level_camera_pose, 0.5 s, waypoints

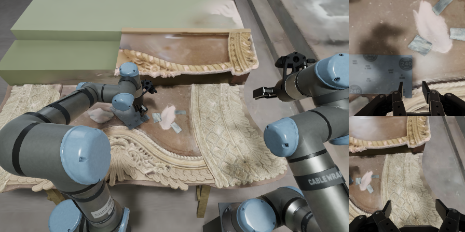R 350 561 455, -1 88 48, 100 1 1, 88. L -172 875 597, 1 100 1, 70 0 -72, 41. Camera 984, 1 84 55, 100 -2 0
R588640364499588548600501501088 L457719399501600501570500428041

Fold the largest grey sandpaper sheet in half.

L458722400500600500568500426040
